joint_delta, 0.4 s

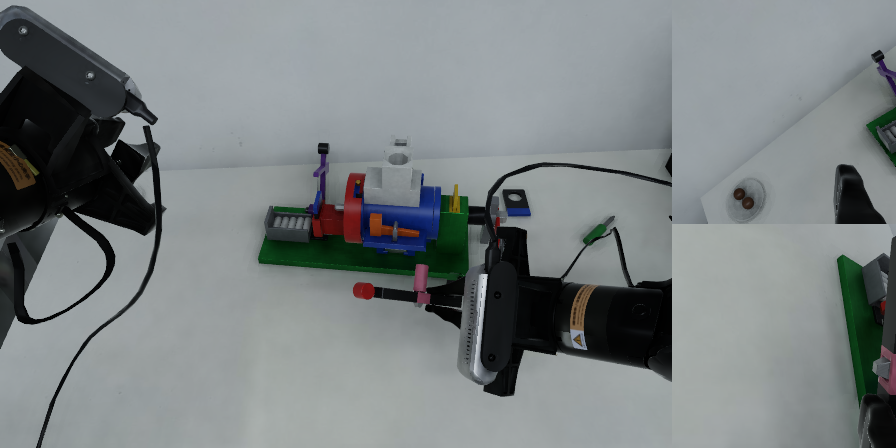R joints 25 99 -30 -42 -38 -26, 311 -59 101, 52 68 -51, 79 -16 60, 9. L joints -17 66 -45 17 10 10, 347 201 278, 88 -18 -44, -39 -79 -46, 27. Camera -12 20 547, 69 4 -72, 0 -100 -5

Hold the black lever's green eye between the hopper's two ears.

R500500500500500500491 L465542522617380766501
